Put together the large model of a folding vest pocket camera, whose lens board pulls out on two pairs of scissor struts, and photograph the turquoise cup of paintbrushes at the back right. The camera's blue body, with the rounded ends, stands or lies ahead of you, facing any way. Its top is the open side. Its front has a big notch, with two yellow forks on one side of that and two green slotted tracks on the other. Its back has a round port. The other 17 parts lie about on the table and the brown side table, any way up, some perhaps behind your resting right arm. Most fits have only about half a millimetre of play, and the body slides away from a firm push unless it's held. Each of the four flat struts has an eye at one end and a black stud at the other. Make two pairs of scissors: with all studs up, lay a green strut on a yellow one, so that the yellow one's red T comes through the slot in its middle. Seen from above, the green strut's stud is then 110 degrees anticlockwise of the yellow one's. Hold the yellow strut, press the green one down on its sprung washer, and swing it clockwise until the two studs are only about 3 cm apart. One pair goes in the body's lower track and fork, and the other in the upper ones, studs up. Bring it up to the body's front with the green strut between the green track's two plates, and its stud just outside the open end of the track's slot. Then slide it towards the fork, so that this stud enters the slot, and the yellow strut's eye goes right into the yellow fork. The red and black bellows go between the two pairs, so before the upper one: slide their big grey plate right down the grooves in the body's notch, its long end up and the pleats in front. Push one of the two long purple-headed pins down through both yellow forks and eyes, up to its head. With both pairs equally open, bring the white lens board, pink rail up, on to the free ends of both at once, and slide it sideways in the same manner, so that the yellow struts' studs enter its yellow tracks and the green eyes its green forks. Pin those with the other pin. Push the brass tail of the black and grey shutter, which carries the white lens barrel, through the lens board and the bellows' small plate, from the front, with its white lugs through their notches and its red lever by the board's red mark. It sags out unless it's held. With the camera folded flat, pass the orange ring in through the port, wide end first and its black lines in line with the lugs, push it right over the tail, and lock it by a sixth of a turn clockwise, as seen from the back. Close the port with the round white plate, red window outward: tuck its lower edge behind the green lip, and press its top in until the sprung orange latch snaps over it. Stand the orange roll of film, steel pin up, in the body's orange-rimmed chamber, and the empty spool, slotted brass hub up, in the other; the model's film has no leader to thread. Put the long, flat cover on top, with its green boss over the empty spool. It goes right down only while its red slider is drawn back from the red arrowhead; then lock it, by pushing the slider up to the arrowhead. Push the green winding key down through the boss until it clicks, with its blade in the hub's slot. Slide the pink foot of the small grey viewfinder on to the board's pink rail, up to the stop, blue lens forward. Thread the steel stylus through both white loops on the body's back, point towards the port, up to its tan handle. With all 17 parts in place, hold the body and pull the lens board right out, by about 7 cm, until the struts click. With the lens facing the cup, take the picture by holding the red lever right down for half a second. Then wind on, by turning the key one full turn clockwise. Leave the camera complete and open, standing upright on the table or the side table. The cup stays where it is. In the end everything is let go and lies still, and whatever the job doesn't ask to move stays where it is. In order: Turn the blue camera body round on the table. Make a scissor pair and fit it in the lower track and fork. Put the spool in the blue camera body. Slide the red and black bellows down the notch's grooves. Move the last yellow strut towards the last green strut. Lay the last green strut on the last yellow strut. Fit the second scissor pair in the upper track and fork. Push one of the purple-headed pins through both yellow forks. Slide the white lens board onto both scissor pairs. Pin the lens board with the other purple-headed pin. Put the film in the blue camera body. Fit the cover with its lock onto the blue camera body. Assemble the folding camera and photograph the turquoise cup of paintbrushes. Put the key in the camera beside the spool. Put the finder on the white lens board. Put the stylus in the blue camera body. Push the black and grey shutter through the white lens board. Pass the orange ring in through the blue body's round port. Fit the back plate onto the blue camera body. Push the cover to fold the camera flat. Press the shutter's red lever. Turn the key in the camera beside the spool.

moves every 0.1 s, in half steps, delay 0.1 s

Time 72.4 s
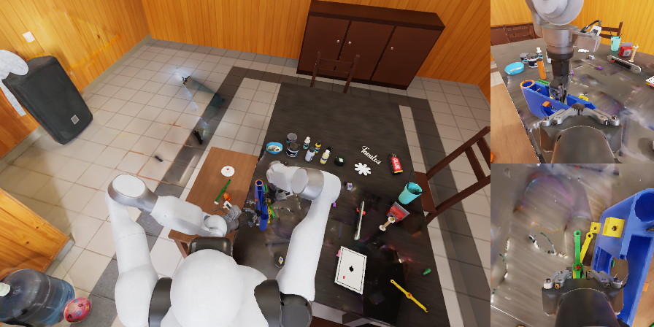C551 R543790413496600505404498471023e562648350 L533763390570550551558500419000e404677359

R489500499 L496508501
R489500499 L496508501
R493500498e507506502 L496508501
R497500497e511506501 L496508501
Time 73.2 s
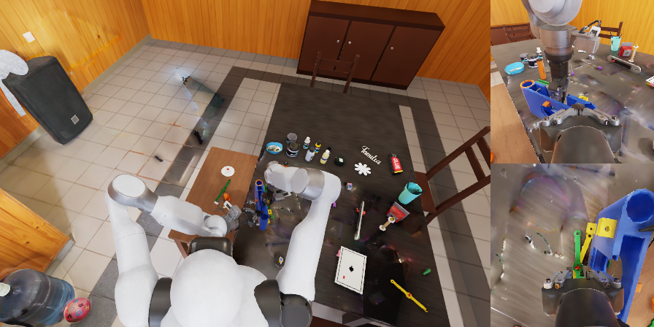C551 R541790413496600505404498470023e562648350 L533763390570550551558500419000e404677359

R501500487 L496508501
R501502489 L496508501
R503502489498502499490 L496508501
R503500489 L496508501
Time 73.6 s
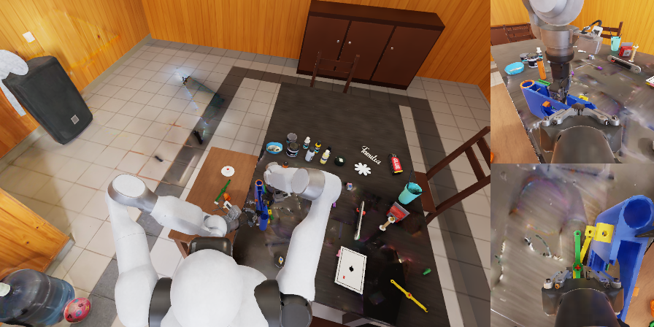C551 R541790411497600505405498470023e562648349 L533763390570550551558500419000e404677359

R505500486e512502497 L496508501
R504502484e514502496 L496508501
R501502487 L496508501
R500502494 L496508501
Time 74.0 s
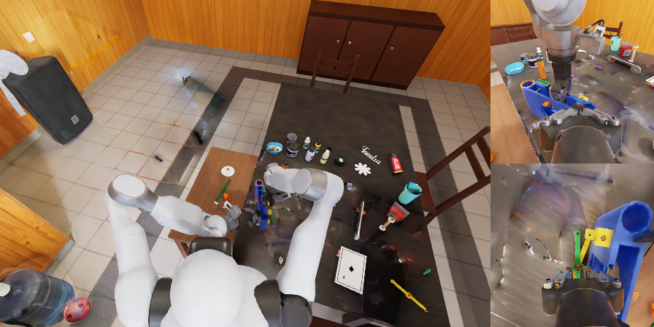C551 R541790409497600504404499471023e563647349 L533763390570550551558500419000e404676359

R501502496 L496508501
L496508501
L496508501
L496508501
L496508501
L496508501
L496508501
L498474501
L500440500
L506442500
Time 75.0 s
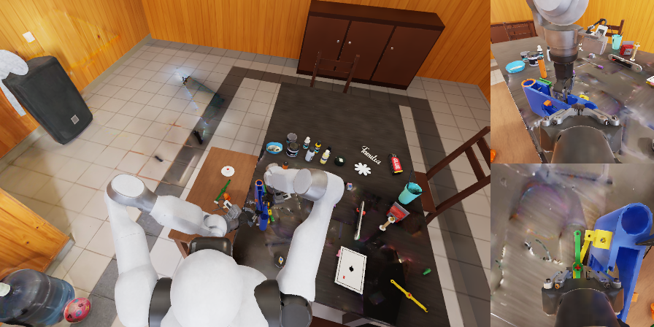C551 R541790409497600504404498471023e563647349 L532762390569552550559500419000e403675359

L508468500
L501494498
L501494498
L502494499
L502496499
hold
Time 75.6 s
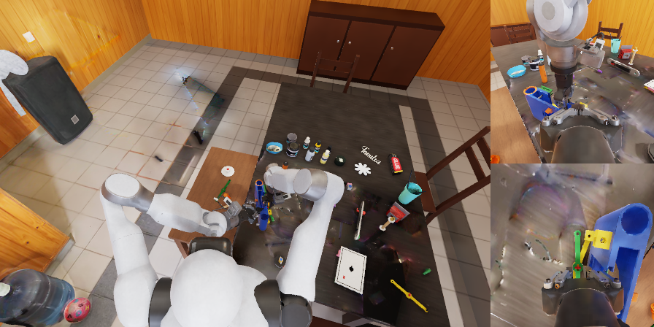C551 R541790409497600504404498471023e563647349 L532756390570551551559500419000e402672357

hold
R500498500500500500514
R499498502500500500511
R499498502500500500509
R500496508
